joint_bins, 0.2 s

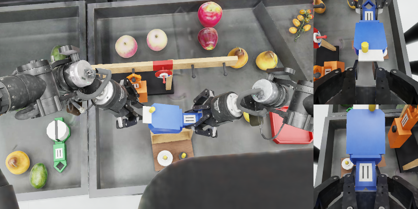R joints 71 -21 -22 68 61 1 -30, 345 -52 209, 0 62 -79, 100 -1 0, 39. L joints -93 21 38 -77 -75 5 33, 356 93 259, -2 -47 -88, -100 1 2, 31. Camera 101 48 1053, 33 0 -94, -1 -100 0

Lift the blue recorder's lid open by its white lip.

128 128 128 128 128 128 128 0 108 127 126 116 115 142 127 88
